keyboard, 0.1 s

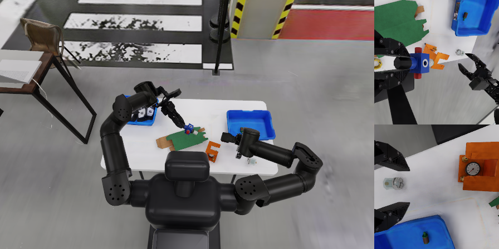R 317 1181 492, 9 98 15, 32 -17 93, 65. L -39 1062 613, 60 64 -48, -20 -46 -86, 25. Camera 1323, -1 86 50, 100 1 0

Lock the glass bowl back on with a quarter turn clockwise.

R> d10 f8 s2 k2 l1 L> x25
